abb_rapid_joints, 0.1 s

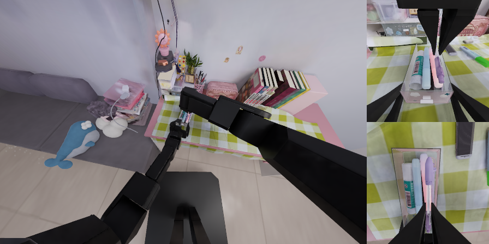R joints -49 0 70 -60 -63 -72 66, 599 -8 72, 8 -3 -100, -31 -95 0, 8. L joints -1 -1 -25 76 2 7 1, 543 30 36, 92 -30 -25, -31 -95 0, 71. Torso joints 39. Base. Camera 216 25 598, 51 0 -86, 1 -100 0
T_ROB_R: MoveAbsJ [-48.8,-0.1,69.7,-60.2,-63.2,-71.9,66.0], vmax, fine, tool0;
T_ROB_R: g_MoveTo 8.0;
T_ROB_L: MoveAbsJ [-0.9,-0.9,-25.3,76.2,2.3,7.2,0.5], vmax, fine, tool0;
T_ROB_L: g_MoveTo 71.3;
Set_torso [39.4];
Set_base [0.0,0.0,0.0];

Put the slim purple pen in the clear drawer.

T_ROB_R: MoveAbsJ [-48.1,-0.9,69.2,-59.1,-63.1,-71.8,65.2], vmax, fine, tool0;
T_ROB_R: g_MoveTo 0.0;
T_ROB_L: g_MoveTo 59.9;
